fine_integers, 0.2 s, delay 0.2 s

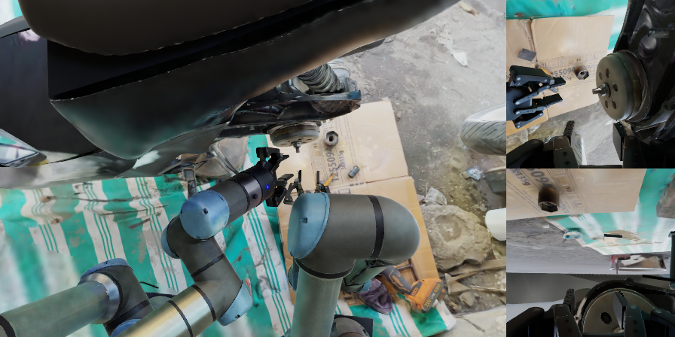R 469 -116 259, 97 3 -25, -3 100 1, 47. L 448 -35 427, 50 -49 -71, 86 29 41, 44. Camera 270 24 1219, 20 2 -98, 11 -99 0
46858,-11570,25950,-143,18244,329,4654,44829,-3487,42690,15214,18139,-711,4421

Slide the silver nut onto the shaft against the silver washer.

done
